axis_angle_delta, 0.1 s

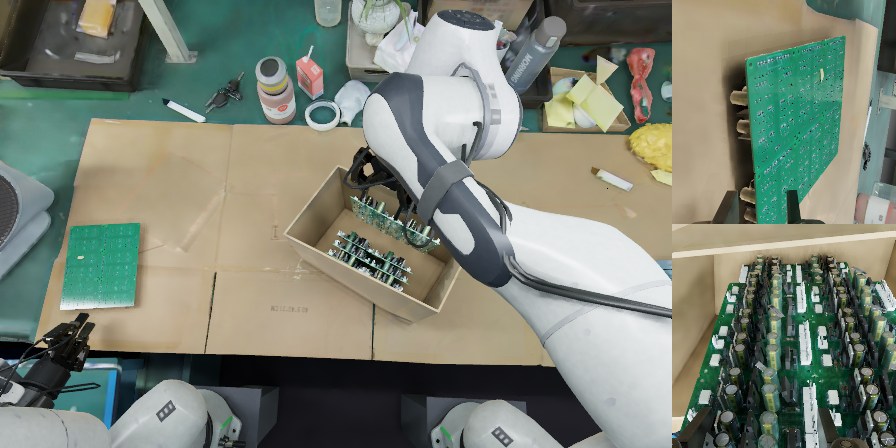R 418 -61 338, -35 18 -92, -45 -89 0, 64. L 207 585 54, 86 -13 -50, 51 5 86, 32. Camera 164 7 1073, 28 1 -96, 4 -100 0

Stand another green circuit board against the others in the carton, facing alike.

right position: 0.1 0.4 -4.4; rotation: -0.32 -0.66 0.68 1.3; gripper: 2.5
left position: 0.0 0.0 0.0; gripper: 3.2
